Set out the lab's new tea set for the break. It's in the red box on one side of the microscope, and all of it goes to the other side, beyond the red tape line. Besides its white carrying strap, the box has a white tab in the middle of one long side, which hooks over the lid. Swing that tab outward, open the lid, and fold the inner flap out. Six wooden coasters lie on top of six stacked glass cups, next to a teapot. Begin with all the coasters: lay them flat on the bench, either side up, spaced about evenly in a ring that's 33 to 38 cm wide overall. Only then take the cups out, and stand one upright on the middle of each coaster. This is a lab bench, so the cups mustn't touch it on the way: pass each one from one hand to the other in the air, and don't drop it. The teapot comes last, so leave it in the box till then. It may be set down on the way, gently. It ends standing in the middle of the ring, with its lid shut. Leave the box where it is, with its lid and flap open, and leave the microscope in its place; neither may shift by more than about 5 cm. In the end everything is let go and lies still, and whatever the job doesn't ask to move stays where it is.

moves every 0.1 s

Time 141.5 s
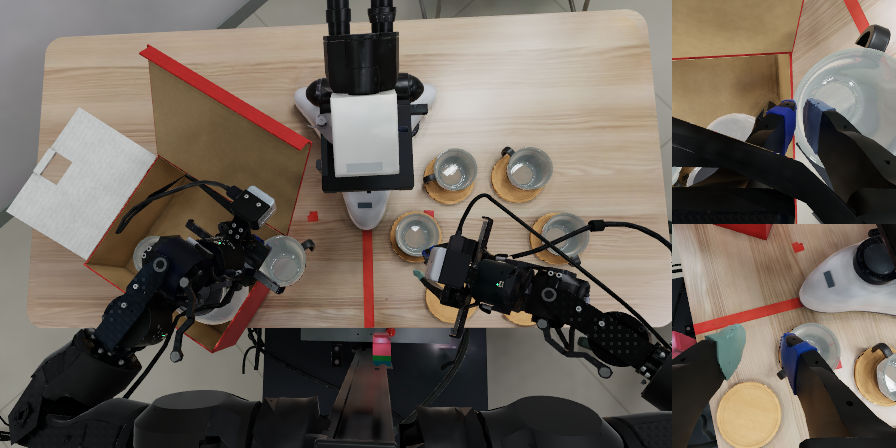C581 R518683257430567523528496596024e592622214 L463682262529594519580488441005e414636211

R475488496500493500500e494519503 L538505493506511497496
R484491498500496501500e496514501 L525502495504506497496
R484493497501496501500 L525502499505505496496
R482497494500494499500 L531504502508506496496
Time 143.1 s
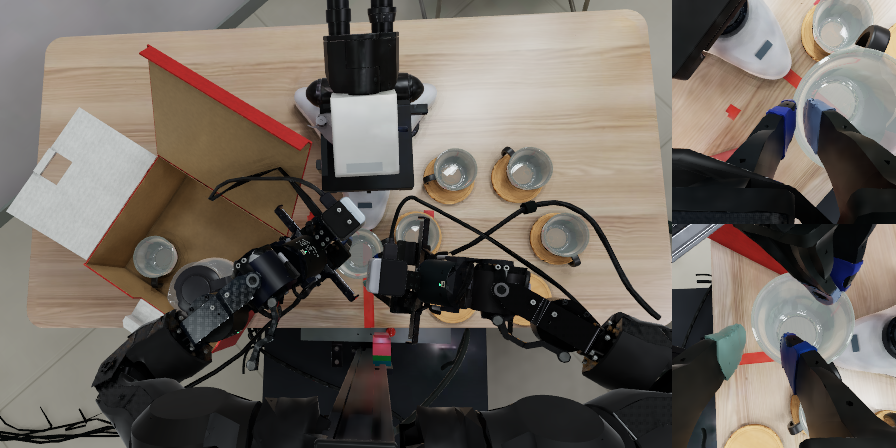C581 R500679253427568512512496599024e585637220 L493686268543583534564498423005e428652218

R497500499 L505499504
L501499502
hold
hold
R495505500500499499500
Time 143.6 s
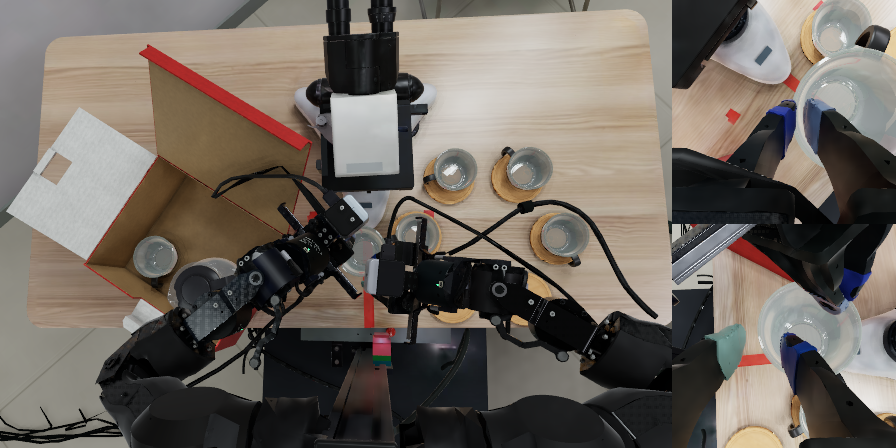C581 R499679253427568511511496599024e584638221 L494686269544583534564498423005e429652219

R492508501
R492508501
R495507501500499500500
R496507501
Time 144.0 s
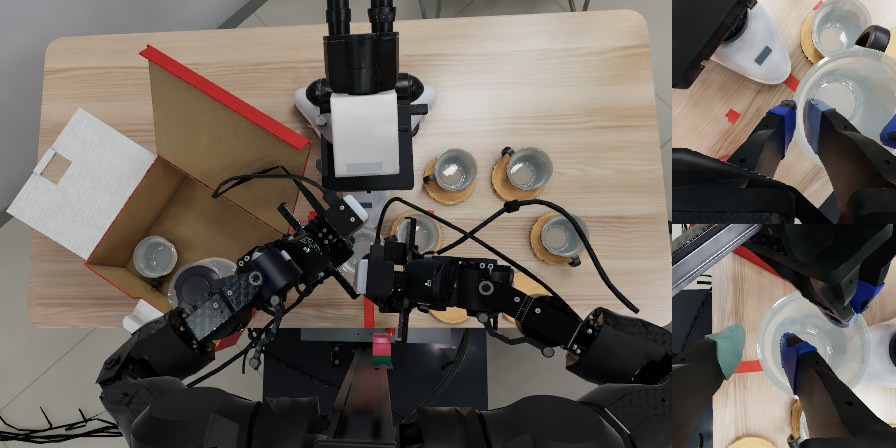C581 R496682253427568510510495599024e581641222 L494686269544583534564498423005e429652219

R497507501
R497507500
R497507500
R498505499
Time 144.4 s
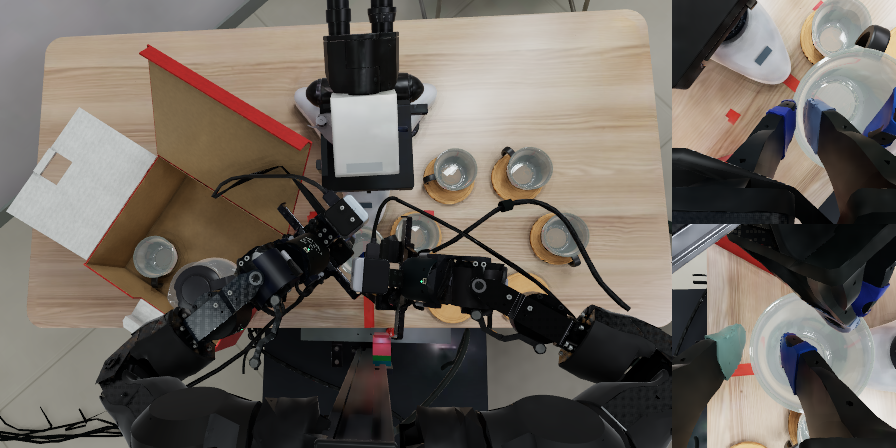C581 R495684254427568511510495599024e580642222 L494686269544583534564498423005e429652219

R499502499500500500475
R500501499500500500475
R500500499500500500488
R500500499500500500495
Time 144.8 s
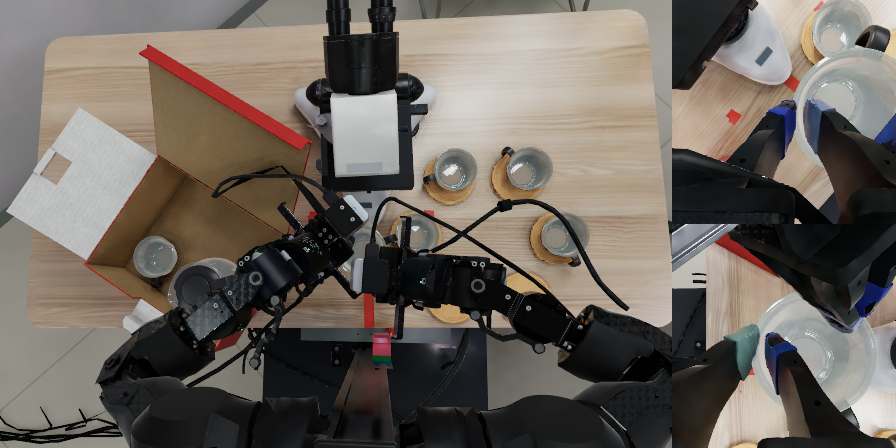C581 R495684254428568511509494599006e580642222 L494686269544583535564499423005e429652219

R500501499500500500495
R500501500500500500495
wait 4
L500500500500500499514
L500500500500500499514
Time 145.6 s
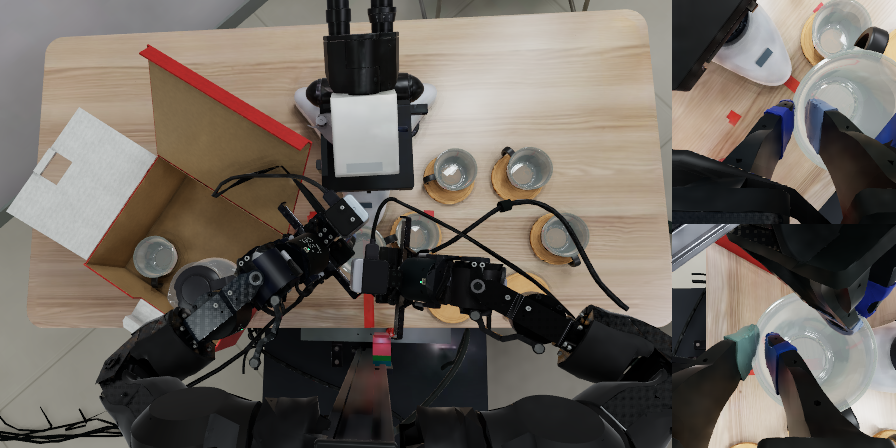C581 R495684254428568511509494599006e580642222 L494685269544583535563499423012e429652219

L501500499500500500511
hold
hold
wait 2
L495492497
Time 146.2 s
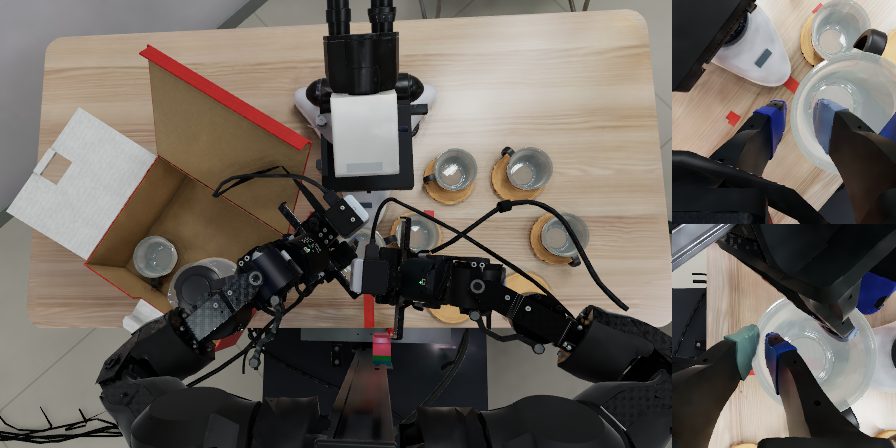C581 R495684254428568511509494599006e580642222 L494685269545583534563498422018e428652218

L491485494
R505502499 L485483493
R510505498499501500495 L481485494499498500500
R515508496 L472491499497494501500
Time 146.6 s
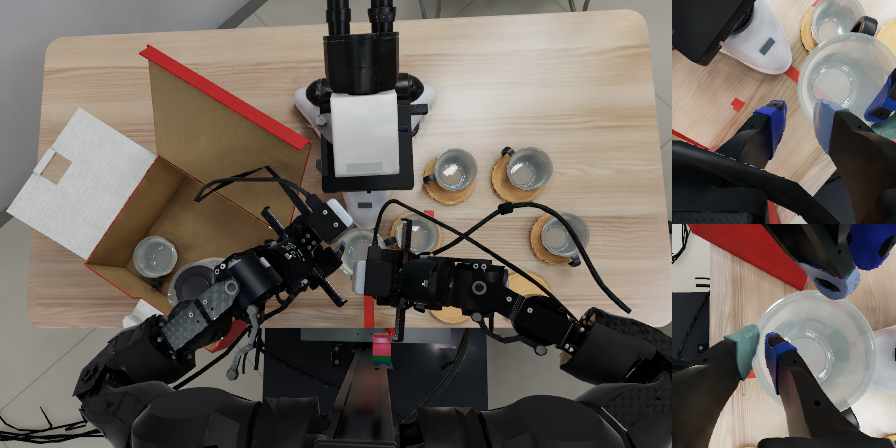C581 R495685253426567510509495599006e581642221 L488679266544583534564497424018e423648216

R519510497 L466495505495490501500
R513506498499500500495 L476498505497492501500
R516507497 L477498509496491502509
R521509496500502500495 L471499512493488502509
